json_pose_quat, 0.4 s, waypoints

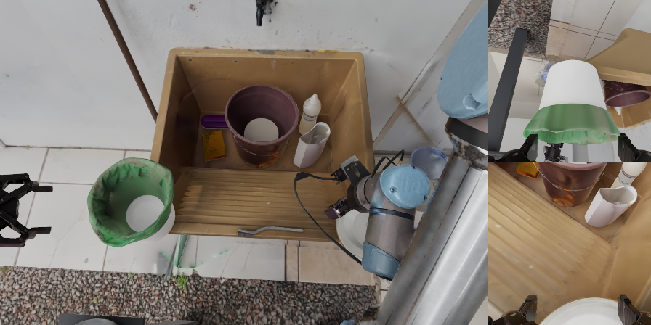R 373 -213 342, 20 8 -98, 57 -82 5, 87. L 283 453 494, 20 -84 -50, 97 23 -1, 87. Camera 107 17 1201, 39 4 -92, 5 -100 -2
{"right": {"position": [0.373, -0.213, 0.342], "rotation": [0.010, -0.948, -0.301, -0.108], "gripper": 0.087}, "left": {"position": [0.283, 0.453, 0.494], "rotation": [0.390, 0.536, 0.680, -0.312], "gripper": 0.087}}

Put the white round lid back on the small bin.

{"right": {"position": [0.315, -0.287, 0.336], "rotation": [0.000, -0.966, -0.259, 0.000], "gripper": 0.088}, "left": {"rotation": [0.390, 0.536, 0.681, -0.311]}}
